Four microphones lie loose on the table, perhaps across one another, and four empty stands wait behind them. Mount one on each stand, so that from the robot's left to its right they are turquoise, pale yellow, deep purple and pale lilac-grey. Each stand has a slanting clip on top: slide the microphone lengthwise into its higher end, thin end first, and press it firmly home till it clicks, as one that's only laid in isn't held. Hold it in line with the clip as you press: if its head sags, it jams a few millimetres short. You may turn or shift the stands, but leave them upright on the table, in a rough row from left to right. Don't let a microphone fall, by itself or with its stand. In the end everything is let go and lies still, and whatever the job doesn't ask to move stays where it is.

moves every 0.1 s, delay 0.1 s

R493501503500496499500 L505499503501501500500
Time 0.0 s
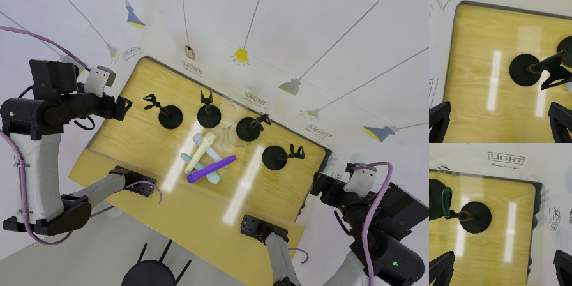C584 R588639235518588544594498465090 L422640300518589543594498465090

R486501507499492497500 L510499505502502500500
R473502512499485495500 L519498510505503500500
R465503515499481493500 L525496515507503499500
R474501510499485494500 L520496516507501499500
R474500509500485493500 L520497518508501499495
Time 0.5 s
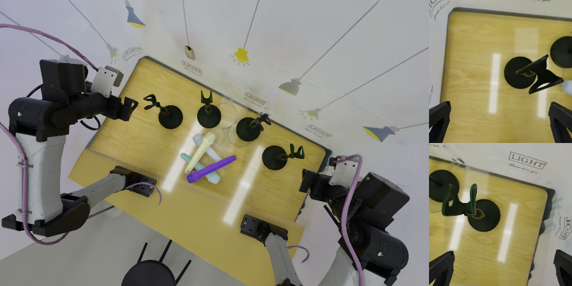C584 R577641240512588545599494484090 L429639301521587544591499459090

R472500510501483491500 L522497519509501499495
R476500508501486492500 L519497516508501499500
R473501509501484492492 L521496518509500499492
R472501510501484491492 L523496519510500499492
R476501508501486493500 L521497516508500499495
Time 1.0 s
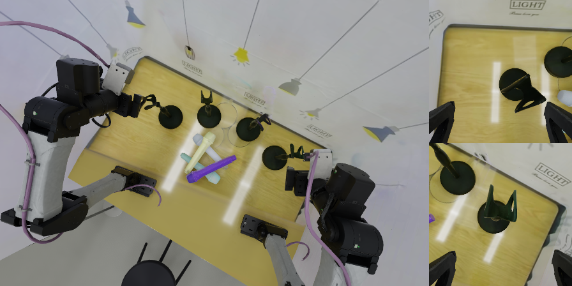C584 R568642244511588547599487502084 L436639304523584549590502456081

R473503509501485493500 L522496517509501499492
R473505510501484492500 L523495518510500498492
R475506508500486493500 L520496516509500498500
R473508509500484492492 L523496516510501498492
R472511511500484491492 L525495517511500498492
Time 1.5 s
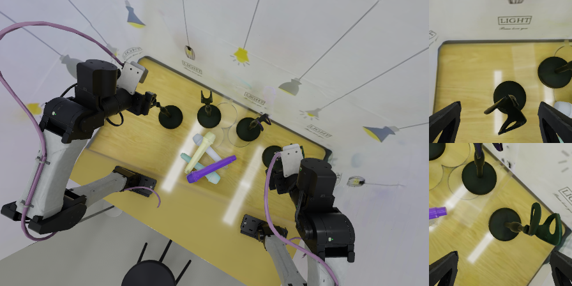C584 R555644248506587549595480524081 L444639307525580554588505452069

R475511509500486492495 L523495515510501498500
R473513510500485492500 L524494516510500498500
R472514510501484492500 L525493517511500498500
R474513509501485492500 L523494515510500498500
R472515508501484492500 L525495514510500497500
